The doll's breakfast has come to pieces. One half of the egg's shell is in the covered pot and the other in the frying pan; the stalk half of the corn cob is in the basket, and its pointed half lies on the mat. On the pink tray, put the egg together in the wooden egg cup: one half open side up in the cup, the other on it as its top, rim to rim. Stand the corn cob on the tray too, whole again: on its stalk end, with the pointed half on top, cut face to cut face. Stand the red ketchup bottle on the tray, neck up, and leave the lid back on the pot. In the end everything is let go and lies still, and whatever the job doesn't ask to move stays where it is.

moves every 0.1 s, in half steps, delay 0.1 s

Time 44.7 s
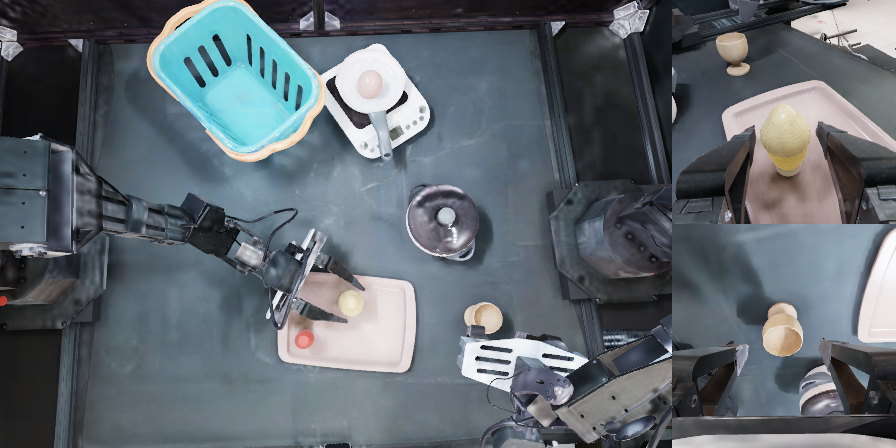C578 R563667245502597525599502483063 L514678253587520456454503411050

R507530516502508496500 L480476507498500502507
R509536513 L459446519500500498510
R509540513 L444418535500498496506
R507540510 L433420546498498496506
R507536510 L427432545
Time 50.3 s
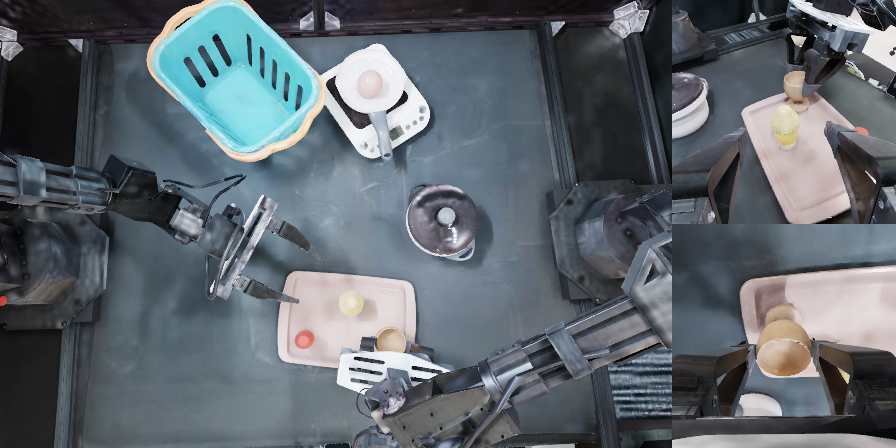C578 R526676240505596526599499483045 L497662262587519456454503411064

R498498500
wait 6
R498504498
R496510498
R498510500
R500510500
R502510502500500498517
R502510502500500498517
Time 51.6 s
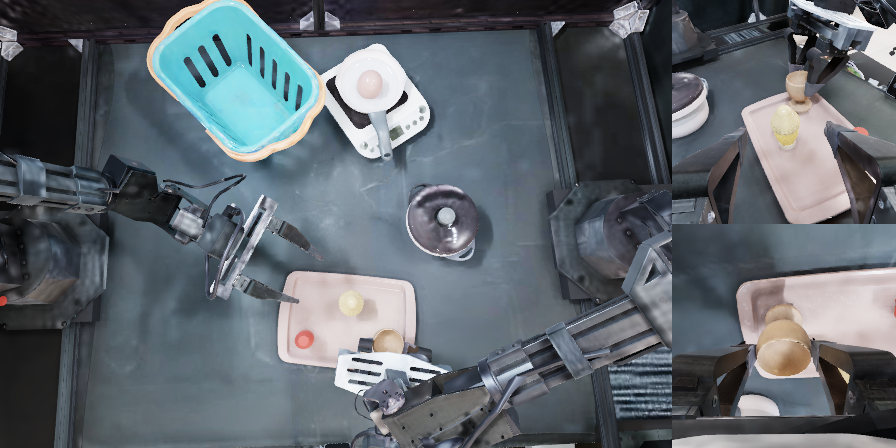C578 R525676240504597526599501483046 L497662262587519456454503411064

R502510502502500498513
R504510502
R504508502
R504506500
R504504500
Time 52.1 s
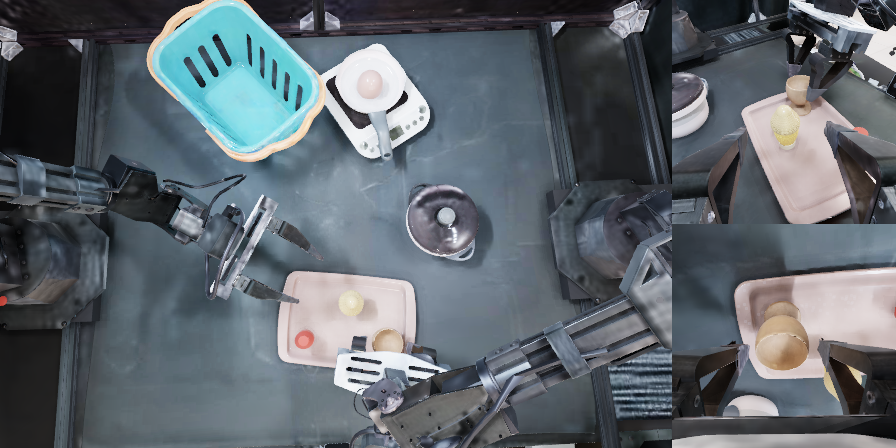C578 R525677240504596526599501483060 L497662262587519456454503411064

R500486496500500500500
R496468494498500502500
R497440492498500504495
R497414490496498506495
R517392517493496512494
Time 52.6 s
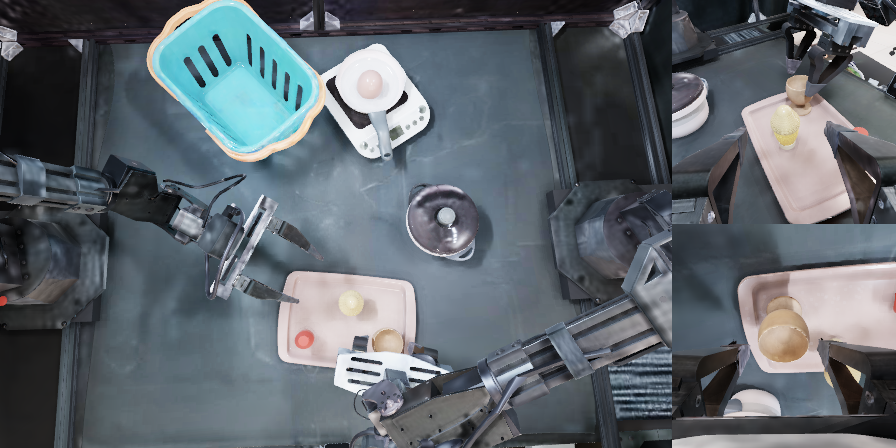C578 R525673240505596527598500483058 L497662262587519456454503411064

R539384545493494514500
R563396578493496512495
R576416601497498508500
R575448609500502502500
R574472603502504498500
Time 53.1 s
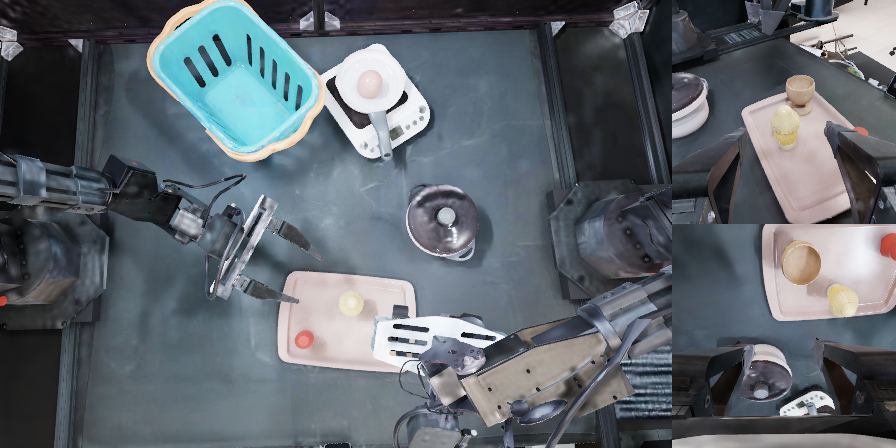C578 R534651253496597523599507486051 L497662262587519456454503411064

R557510582505506490500
R542534563507504486500
R526542538505502488500
R515536521503500492500
R507524508
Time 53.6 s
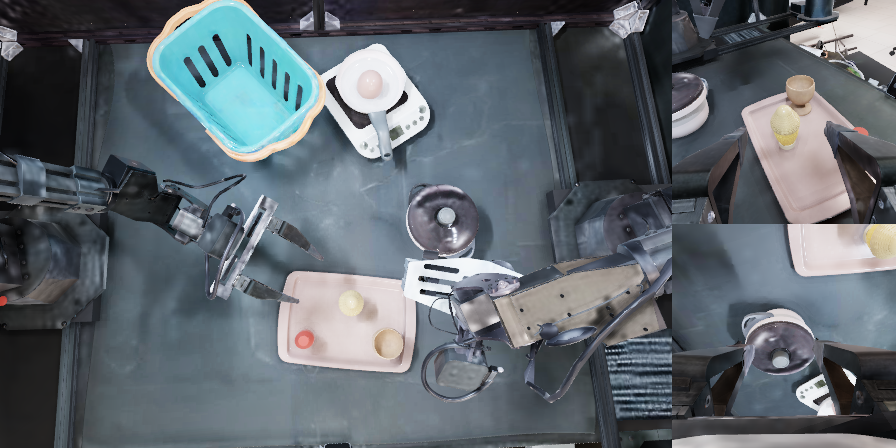C578 R543653268502597525599503483051 L497662262587519456454503411064

R506516504
R504512502
R506512504
R506512504
R506510504
R504506502
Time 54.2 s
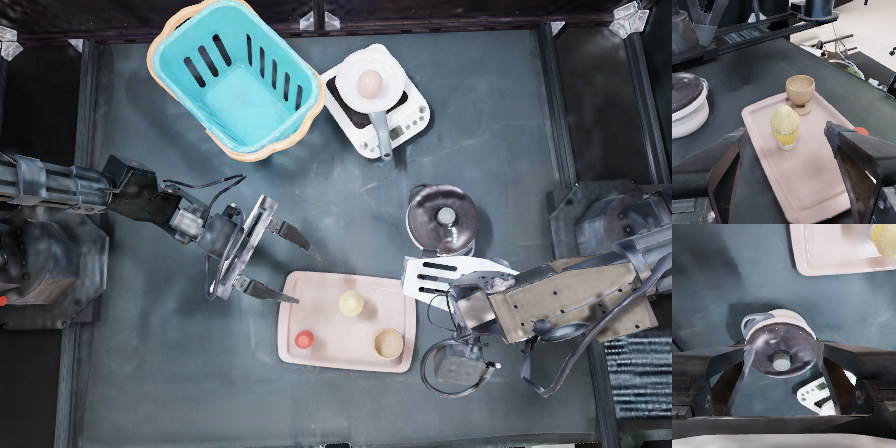C578 R544655268502597526599502483051 L497662262587519456454503411064

R502504500
hold
hold
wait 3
R501496512500506502500
R503496522500512504500
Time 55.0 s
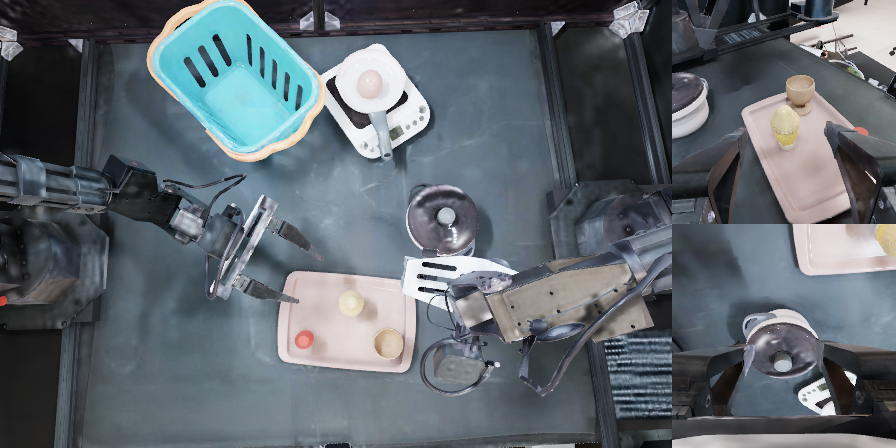C578 R544656268504597526599501483051 L497662262587519456454503411064

R507494553500526506500
R507490573499538508500
R509498577500540504500
R510508569500536500500
R507516545500524498500
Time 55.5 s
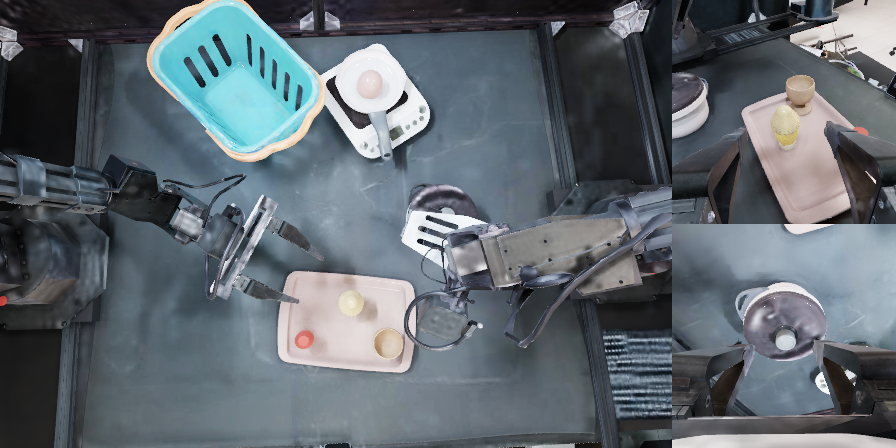C578 R546656281507597525593503463051 L497662262587519456454503411064

R504518528500518496500
R505524516500510496500
R505528508
R503534508
R503540508
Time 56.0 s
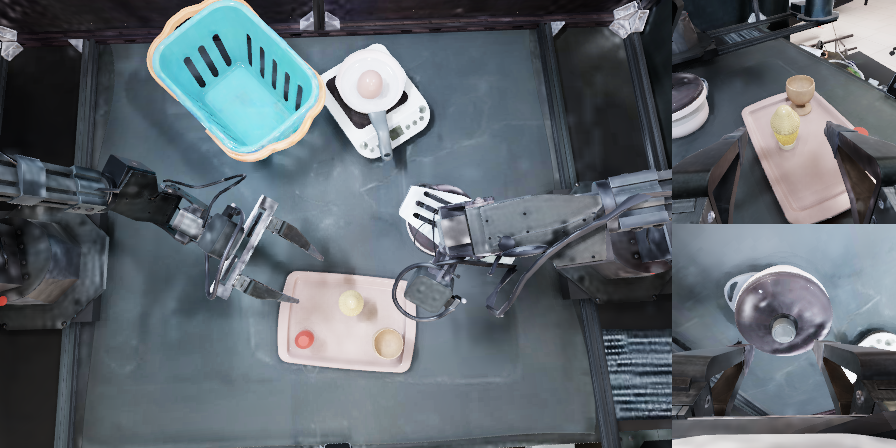C578 R547660286512596524589501455051 L497662262587519456454503411064

R505538510
R505532510
R503526508
R502520506
R502512504
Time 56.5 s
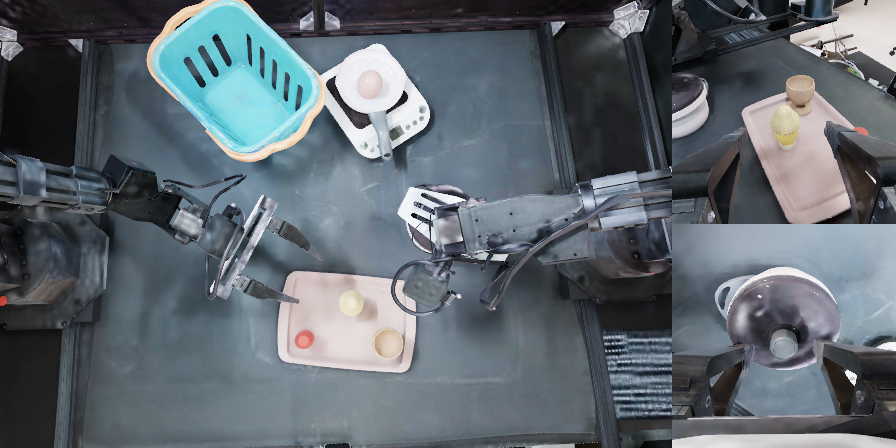C578 R548667288512596524589501454051 L497662262587519456454503411064

R502506502
hold
hold
hold
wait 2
R500500500500500500464
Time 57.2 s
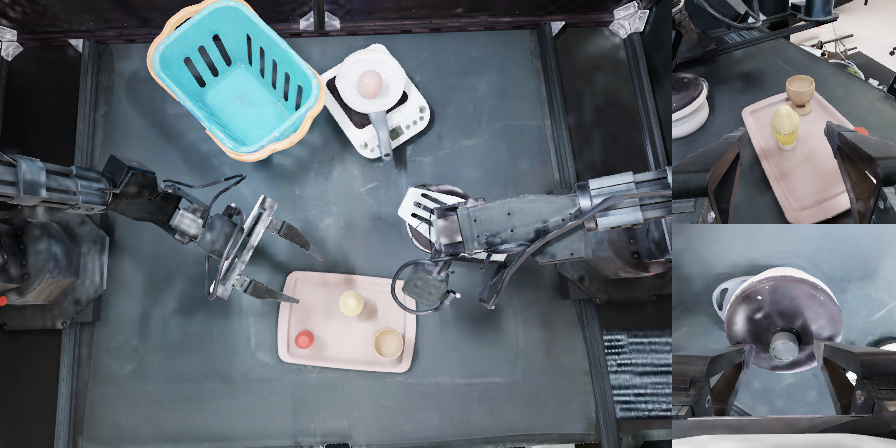C578 R548668288512596524589501454051 L497662262587519456454503411064

R500500500500500500464
R500500500500500500476
R500500500500500500490
R500500500500500500490
R500500500500500500490
R496482500
R494464500500500504490
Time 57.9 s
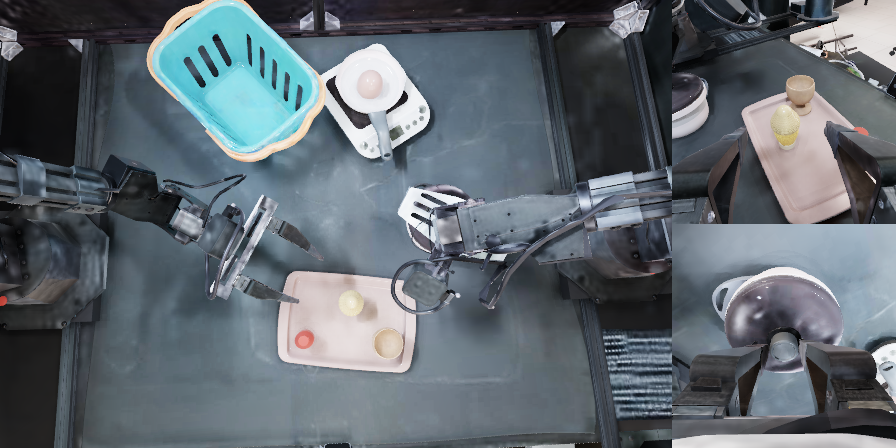C578 R548668288512596524589501454026 L497662262587519456454503411064

R498432506499502512490
R501408512499504522490
R525400544500514538490
R550404571501520548490
R576452599505530542490
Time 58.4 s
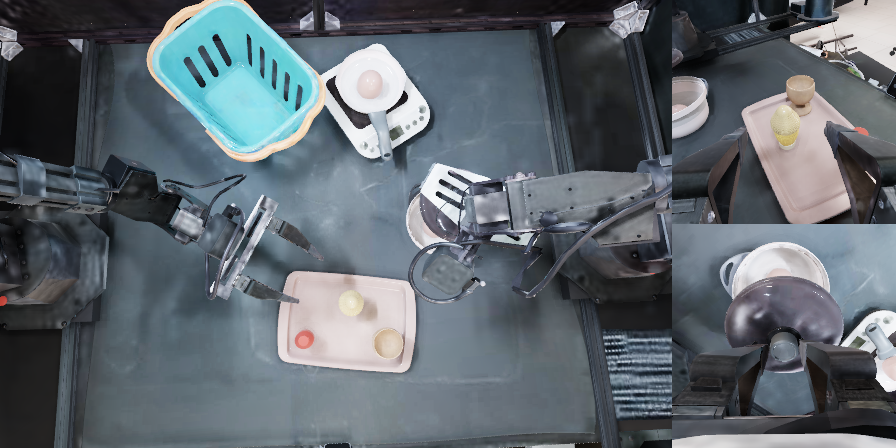C578 R552654293500597524585512449026 L497662262587519456454503411064

R589496612508534531490
R582560599502530500490
R569602583497526478490
R543612553490516465490
R522604531486508465490
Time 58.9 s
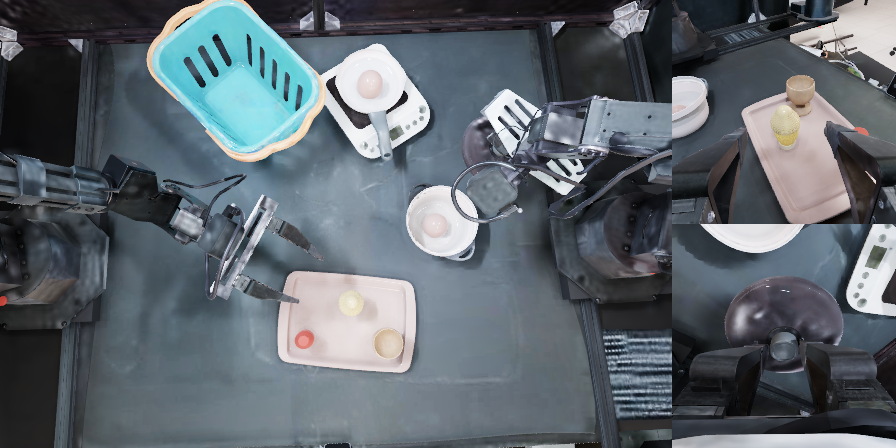C578 R569660314499596526570519431026 L497662262587519456454503411064

R507582514488502471490
R501566508491500479490
R498548504497500490490
R498538502498500496490
R498526502
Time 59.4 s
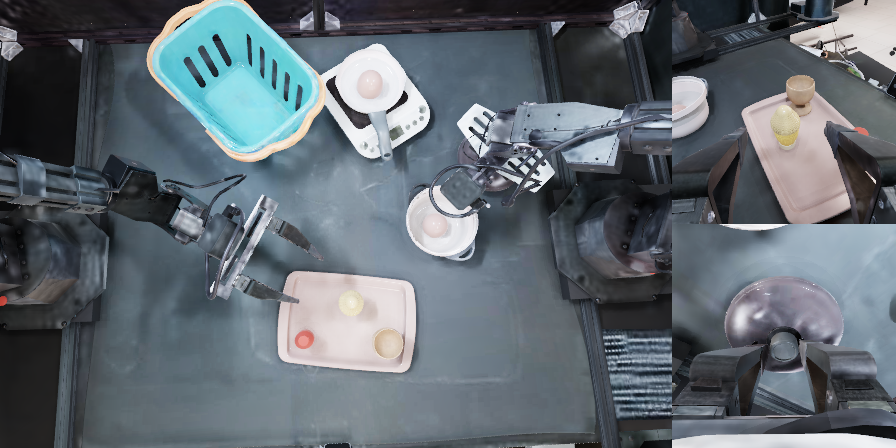C578 R572677317518597519570502429026 L497662262587519456454503411064

R502522500
R502514500
R502506500
hold
hold
